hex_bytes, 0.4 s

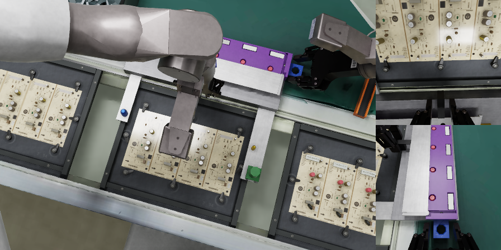R 202 817 293, -63 76 17, 26 0 96, 39. L 7 807 249, 3 100 8, -96 1 27, 28. Camera 854, -2 98 22, 100 2 0

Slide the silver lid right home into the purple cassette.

80480E7EB7F18017FCFFF8018028497EB80A7E4FFF
